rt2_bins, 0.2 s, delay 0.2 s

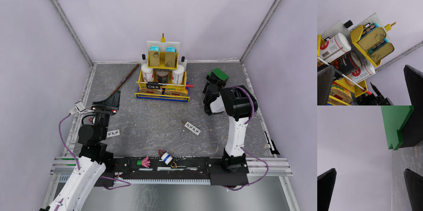R 513 -289 84, 89 -43 -13, -11 8 -99, 83. L 255 232 301, 95 -10 30, -31 -46 84, 84. Camera -108 16 857, 49 3 -87, 1 -100 -3

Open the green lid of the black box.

0 128 128 128 128 128 128 1 128 128 128 128 128 128 1
